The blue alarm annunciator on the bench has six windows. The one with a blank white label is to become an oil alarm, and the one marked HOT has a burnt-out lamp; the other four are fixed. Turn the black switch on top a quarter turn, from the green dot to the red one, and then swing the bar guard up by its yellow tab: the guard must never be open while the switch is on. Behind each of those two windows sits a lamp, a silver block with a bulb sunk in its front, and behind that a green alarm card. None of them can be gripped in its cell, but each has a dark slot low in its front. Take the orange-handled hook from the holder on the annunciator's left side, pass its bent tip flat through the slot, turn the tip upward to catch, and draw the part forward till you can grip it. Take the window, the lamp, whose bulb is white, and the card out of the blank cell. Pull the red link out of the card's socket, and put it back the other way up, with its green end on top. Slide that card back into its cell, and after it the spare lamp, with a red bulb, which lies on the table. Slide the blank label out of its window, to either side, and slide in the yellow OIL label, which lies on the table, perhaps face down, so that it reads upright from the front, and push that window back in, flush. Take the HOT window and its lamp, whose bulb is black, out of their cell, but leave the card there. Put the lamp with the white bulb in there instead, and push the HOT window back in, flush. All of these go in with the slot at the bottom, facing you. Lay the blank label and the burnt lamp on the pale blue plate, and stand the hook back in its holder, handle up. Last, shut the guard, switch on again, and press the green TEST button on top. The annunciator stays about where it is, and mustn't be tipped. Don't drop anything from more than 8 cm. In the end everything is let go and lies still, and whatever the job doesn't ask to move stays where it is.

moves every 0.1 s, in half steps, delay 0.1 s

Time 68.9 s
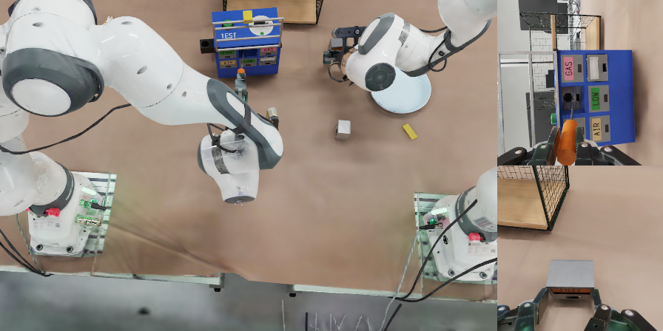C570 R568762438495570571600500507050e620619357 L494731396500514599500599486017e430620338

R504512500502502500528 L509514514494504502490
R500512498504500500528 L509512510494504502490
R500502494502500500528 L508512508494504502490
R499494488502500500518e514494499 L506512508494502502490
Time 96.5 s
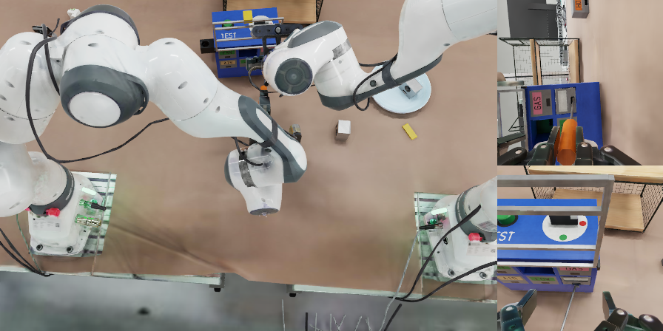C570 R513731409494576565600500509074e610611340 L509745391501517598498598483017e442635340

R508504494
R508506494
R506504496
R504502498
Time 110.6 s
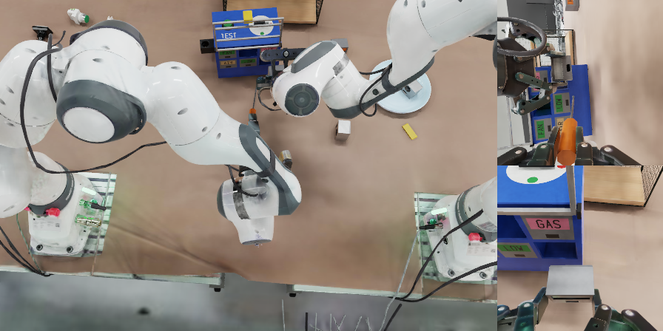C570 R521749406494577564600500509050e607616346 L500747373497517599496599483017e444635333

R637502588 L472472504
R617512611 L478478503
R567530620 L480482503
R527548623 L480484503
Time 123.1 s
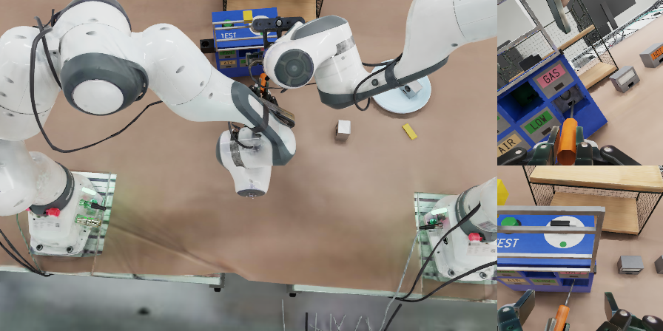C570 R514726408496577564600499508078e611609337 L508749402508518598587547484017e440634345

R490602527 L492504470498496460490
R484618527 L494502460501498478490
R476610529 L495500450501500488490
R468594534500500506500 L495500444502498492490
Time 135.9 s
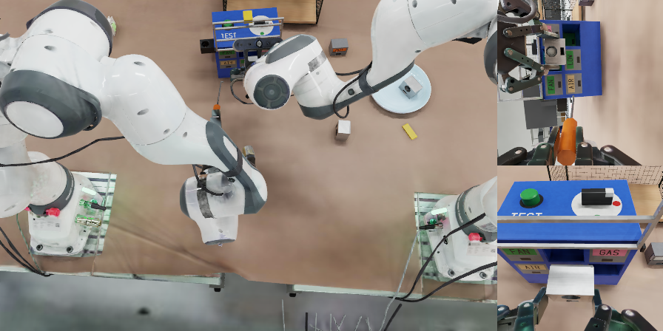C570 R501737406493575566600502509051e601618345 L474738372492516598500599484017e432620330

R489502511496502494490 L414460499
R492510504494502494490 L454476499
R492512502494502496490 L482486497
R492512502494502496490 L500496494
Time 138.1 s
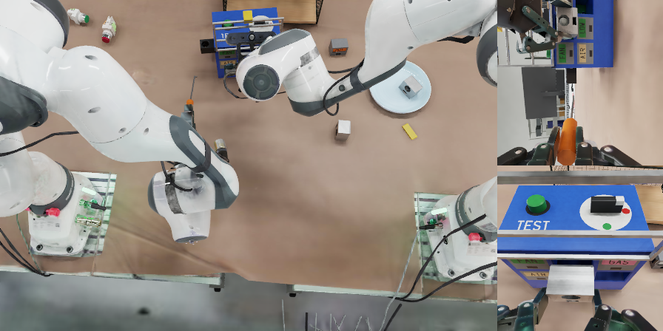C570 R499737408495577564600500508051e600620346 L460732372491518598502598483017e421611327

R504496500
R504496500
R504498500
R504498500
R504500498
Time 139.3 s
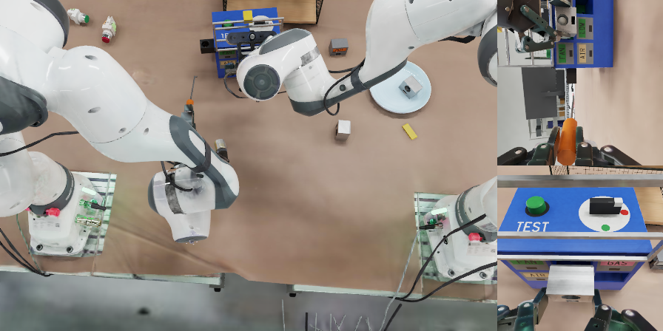C570 R499736408495577564600500508051e600620346 L460732372491518598502598483017e421611327

R497498516
R495498512
R493500510
R490500509
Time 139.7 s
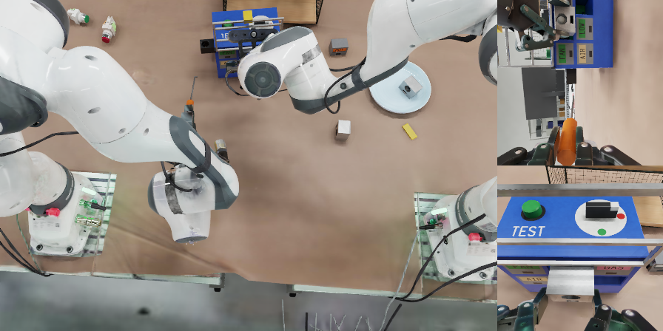C570 R500736410496576564600500507051e601620346 L460732372491518598502598483017e421611327

R490500507
R490500507
R488500507
R488500507
R488500507
R490502505
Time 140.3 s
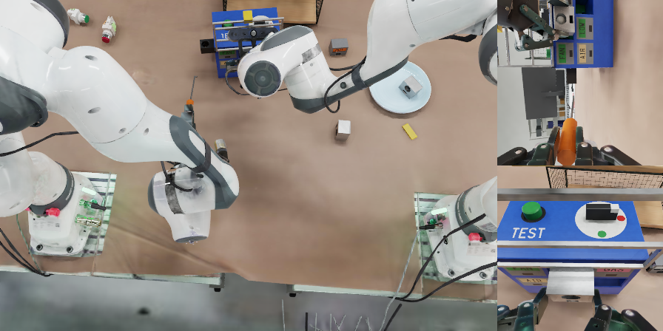C570 R500736410496576564600500507051e601620346 L460732372491517598502598483017e421611327

R492504500
R492506500
R492506500
R492506502
R492506504
R494506508
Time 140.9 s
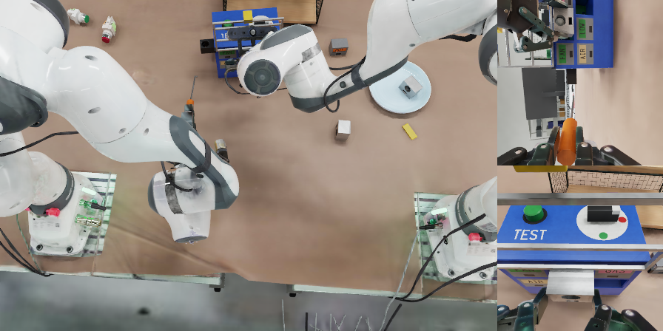C570 R499735410495577564600500507051e601620346 L460732372491517598502598483017e421611327

R495506512
R495504518
R497504522
R499502524
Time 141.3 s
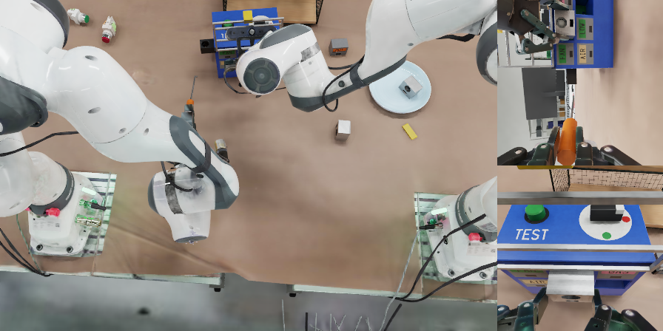C570 R499736411495577564600500508051e600621347 L460732372491517598502598483017e421611327

R500500526
R501500524
R501500516
R503500510
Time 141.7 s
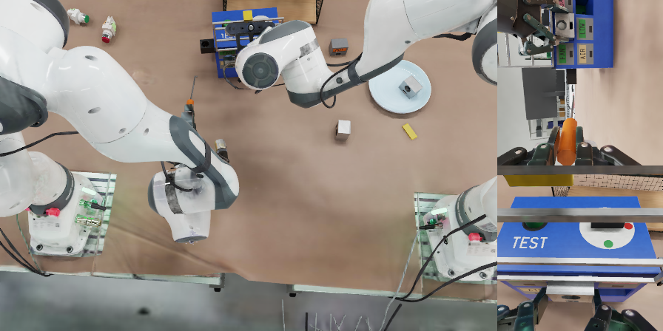C570 R498736414495577564600500508051e600622348 L460732372491517598502598483017e421611327

R502500506
R502500504
R504500502
R504500502
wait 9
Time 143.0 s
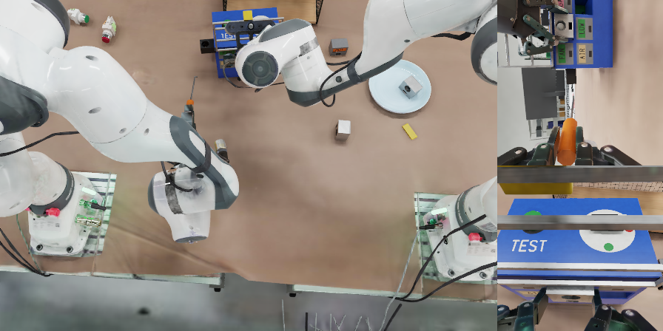C570 R498736415495577564600500508051e600622349 L460732372491517598502598483017e421611327

hold
hold
R504500502500500498519
R504500502500500498519
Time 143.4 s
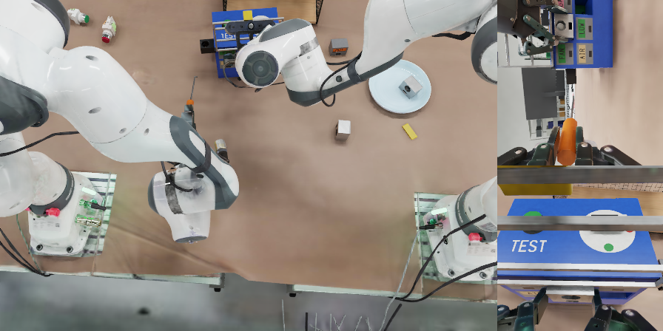C570 R498736415495577564600500508051e600622349 L460732372491517598502598483017e421611327

R504500500500500498519
R500500498500500500511
R497496480
R494492466
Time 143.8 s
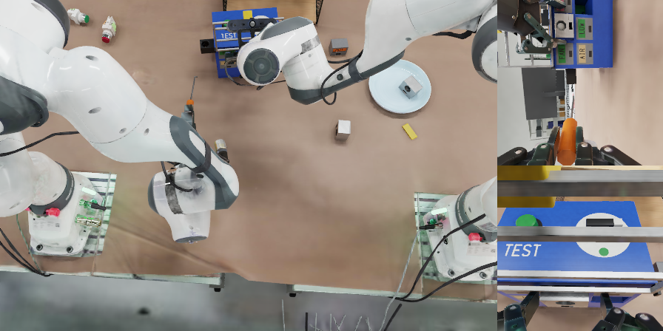C570 R499736417495577564600500508069e600622349 L460732372491517598502598483017e421611327

R507488450
R524484438
R569486442500502500508
R605488452500504500508
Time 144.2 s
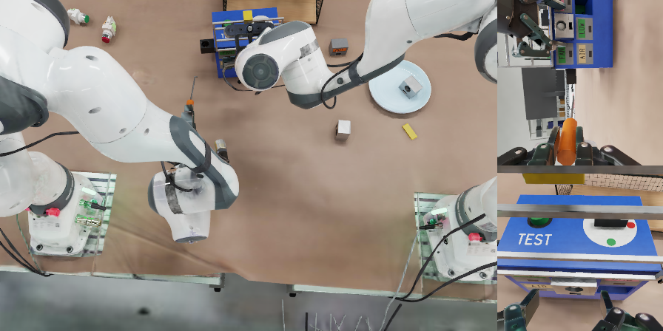C570 R498736412494577563600499510069e601621348 L460732372491517598502598483017e421611327

R651496477500506502508
R680502498
R697510515
R704514524
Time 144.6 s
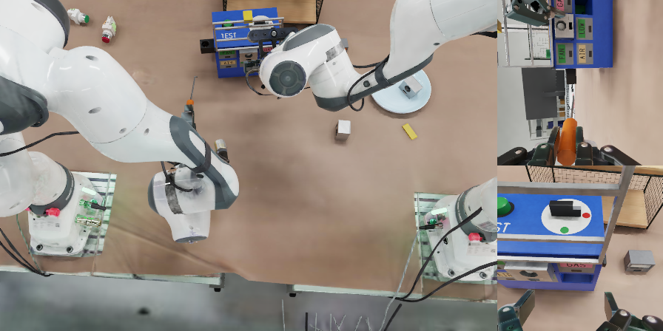C570 R516736411496577564600498509077e609613343 L460732372491517598502598483017e421611327

R698518529
R688520531
R673528538498502506500
R661536547498504506500
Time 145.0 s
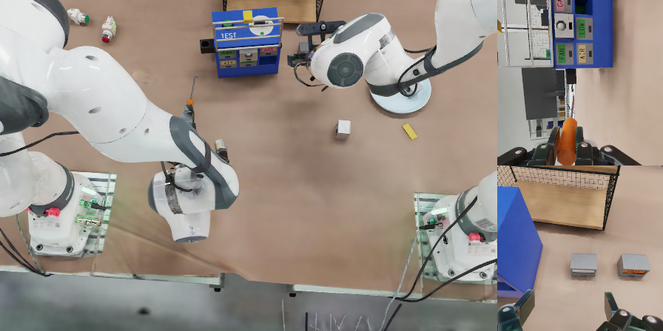C570 R545740419496576565600497509077e619608340 L460732372491517598502598483017e421611327

R631542548498504506500
R605546548496504506500
R560540531494504506500
R525538517492502506500
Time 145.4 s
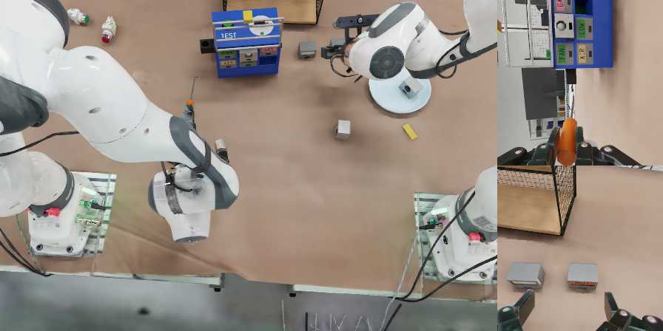C570 R568745429497575566600496509077e625608342 L460732372491517598502598483017e421611327

R496528504492502508500
R482518499494500508500
R480512497494502508500
R482510497494502508500
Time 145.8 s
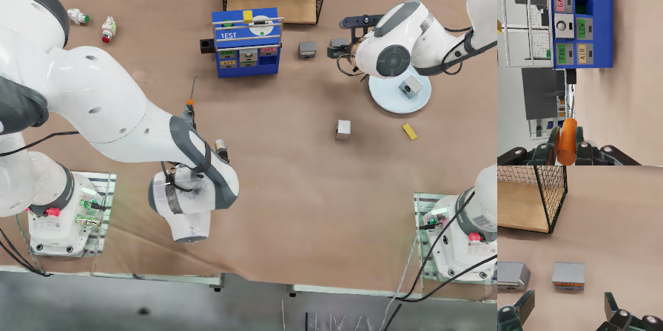C570 R571748431497575566600496508077e626609345 L460732372491517598502598483017e421611327

R484508497494502508500
R484510495494502508500
R486510497496502506500
R492508498
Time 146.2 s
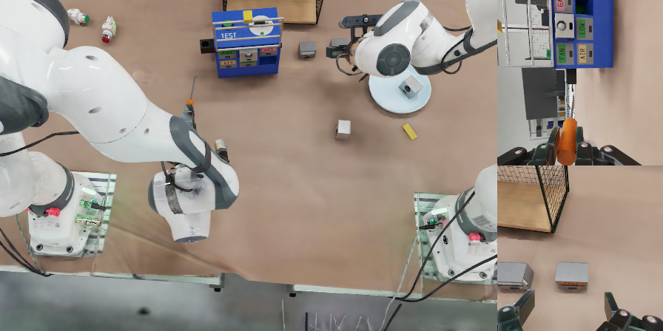C570 R570749431496576565600498508077e625609345 L460732372491517598502598483017e421611327

R494506500
hold
hold
hold
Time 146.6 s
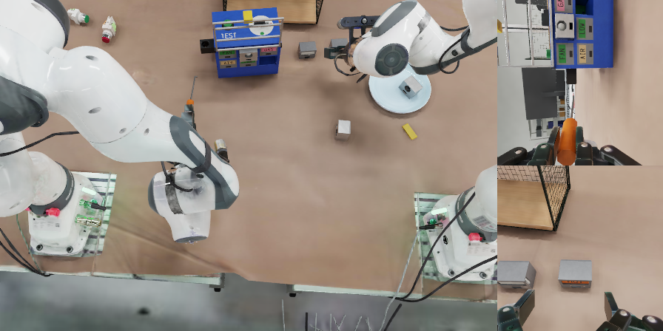C570 R569750430495577564600500507077e625610346 L460732372491517598502598483017e421611327

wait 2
R502502502
R502508504
R503524514
R503542524
R502556532
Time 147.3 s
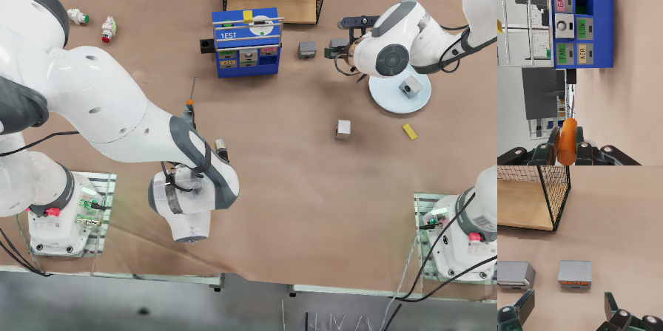C570 R569751431495576564600500508077e625611348 L460732372491517598502598483017e421611327

R500564538
R500560540500504500500
R498550538
R500536532
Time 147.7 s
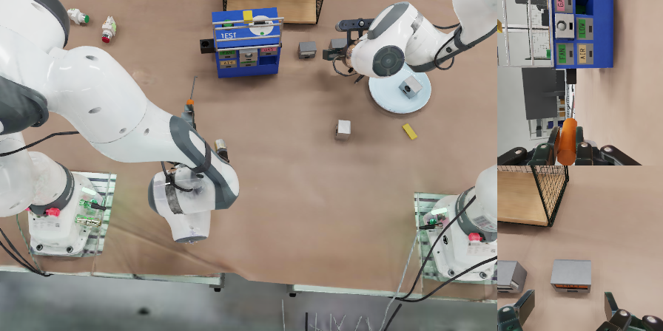C570 R569758435495577564600500508077e624616354 L460732372491517598502598483017e421611327

R502522526
R503510518
R505504512
R505500510
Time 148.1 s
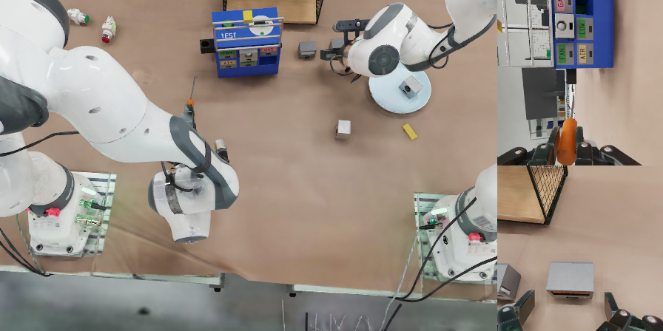C570 R568762438494577563600501508077e623619358 L460732372491517598502598483017e421611327

R506498508
R506498508
R506498506
R504500504
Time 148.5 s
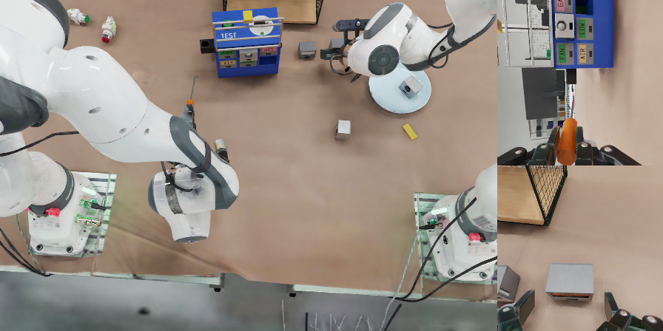C570 R569762438495577564600501508077e623619358 L460732372491517598502598483017e421611327

hold
hold
hold
hold
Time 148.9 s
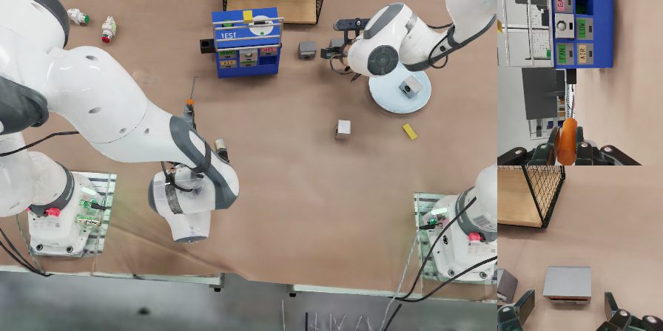C570 R569762439495576564600500507077e623619359 L460732372491517598502598483017e421611327

hold
hold
hold
R502498498500500498460
R502498498500500498460
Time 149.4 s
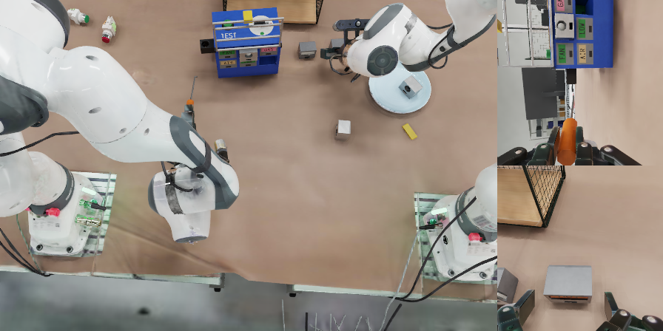C570 R569762439495576564600500507077e623620359 L460732372491517598502598483017e421611327

R502498498500500498460
R502498498500500498460
R502498498500500498460
R502498498500500498460
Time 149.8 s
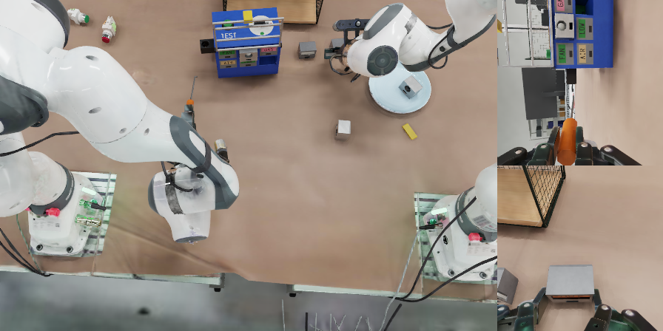C570 R569762439495576564600500507050e623620359 L460732372491517598502598483017e421611327

R502498498500500498460
hold
R502492498
R502486496
R497470476
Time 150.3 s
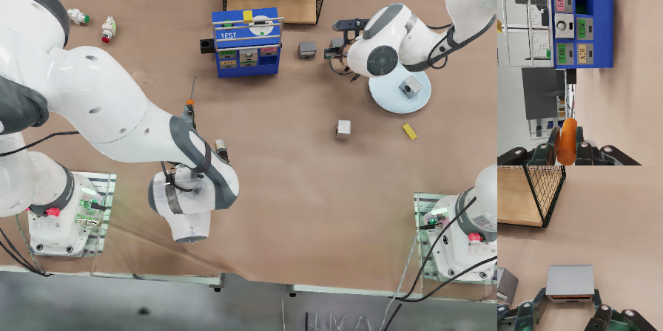C570 R569762439496576564600500507050e623619359 L460732372491517598502598483017e421611327

R491454456
R467436420
R448422393
R417414379
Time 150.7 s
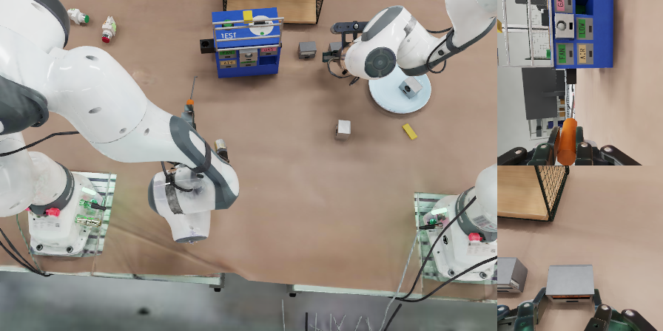C570 R566760433496578562600500506050e622617355 L460732372491517598502598483017e421611327

R397412376506498500490
R379414387508498500490
R368420402508498500490
R357426422506498500490
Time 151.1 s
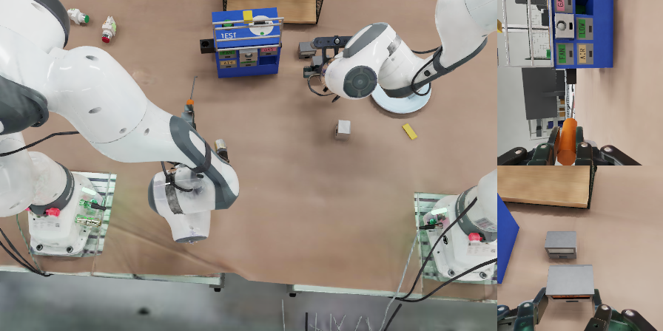C570 R549751414496578563600500507050e618611344 L460732372491517598502598483017e421611327

R348432439
R338436465
R329442484
R332456506
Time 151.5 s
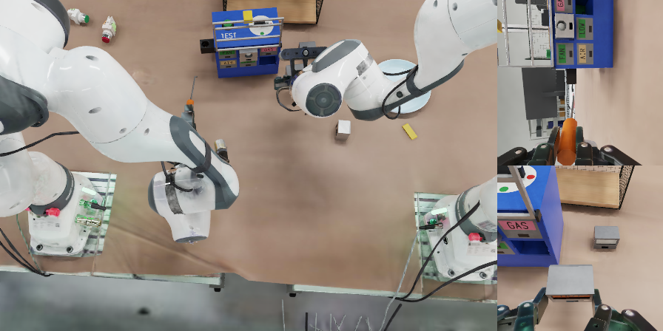C570 R529742402497576564600498507050e612609338 L460732372491517598502598483017e421611327

R337474520
R362490532
R382498539
R412502535
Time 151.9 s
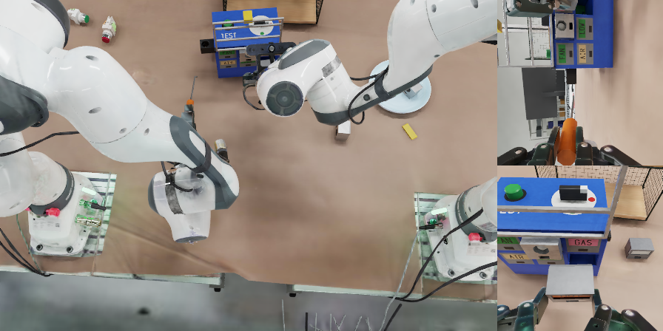C570 R509736401496575565600498508050e605614340 L460732372491517598502598483017e421611327

R436500530
R455498523
R467494516
R473492512
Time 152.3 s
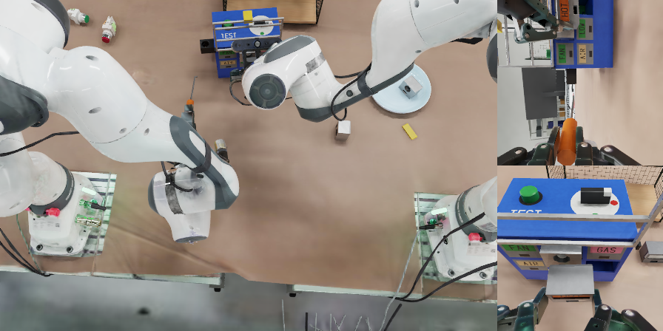C570 R503737404496576564600498508050e602618344 L460732372491517598502598483017e421611327

R475490511
R475490509
R479492509
R484498507
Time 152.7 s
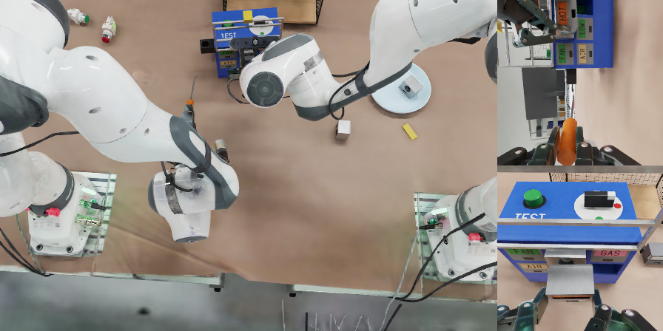C570 R501736405496576564600499508050e601618345 L460732372491517598502598483017e421611327

R492502504
R498504502
hold
hold
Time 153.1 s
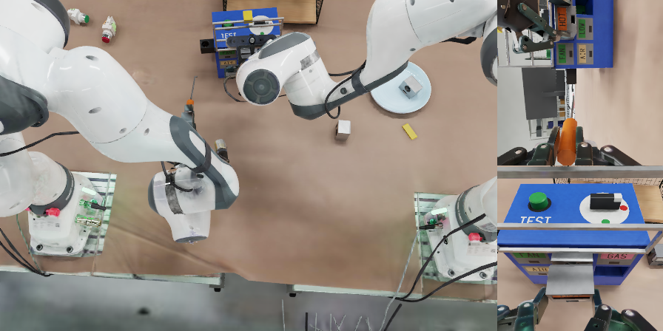C570 R499736406495577564600500508050e600619346 L460732372491517598502598483017e421611327

hold
R502496500
R502496500
R502496504
R502496506
R501498512502502500490
R501498520502504500490
R499500524
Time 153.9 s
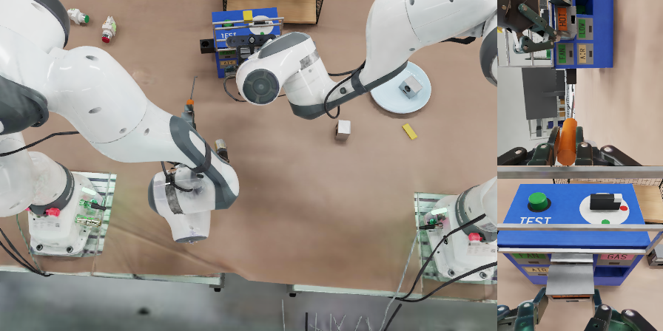C570 R499736406496576564600499507050e600620346 L460732372491517598502598483017e421611327

R498502526500506500490
R495506524
R495506522
R495506516
